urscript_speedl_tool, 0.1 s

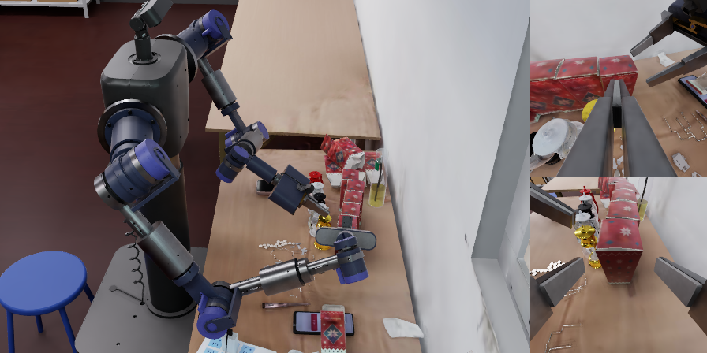R 236 1159 1392, 14 58 80, 99 0 -16, 84. L 178 1136 1468, 82 50 -28, -32 -1 -95, 0. Camera 1290, 0 56 83, 100 0 0

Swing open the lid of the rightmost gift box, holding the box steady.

speedl(in_tool([-0.015, -0.003, 0.082, 0.00, 0.00, 0.00]), a=5) # right
rq_move(23) # right
speedl(in_tool([-0.003, -0.015, 0.051, 0.09, -0.03, 0.04]), a=5) # left
rq_move(255) # left
